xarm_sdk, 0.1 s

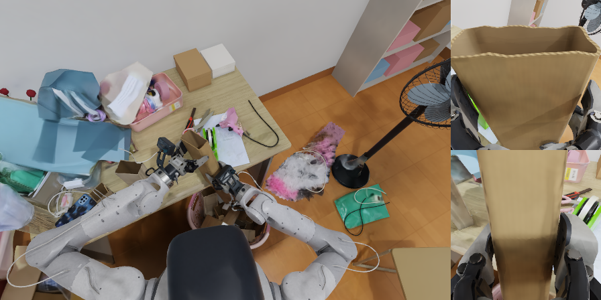R 437 33 963, 63 77 -9, 77 -63 2, 58. L 472 83 1071, 76 -65 0, -62 -72 31, 115. Camera 48 -29 1874, 47 1 -89, 3 -100 0
right.set_servo_cartesian([437.3, 33.0, 962.7, 165.7, -84.8, 65.0])
right.set_gripper_position(389)
left.set_servo_cartesian([471.9, 83.3, 1071.1, 89.4, -72.0, 49.6])
left.set_gripper_position(776)

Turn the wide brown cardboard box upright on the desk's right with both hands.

right.set_servo_cartesian([446.9, 71.4, 971.0, 22.2, -87.5, 207.9])
right.set_gripper_position(355)
left.set_servo_cartesian([473.6, 106.1, 1093.9, 87.6, -80.7, 50.5])
left.set_gripper_position(764)
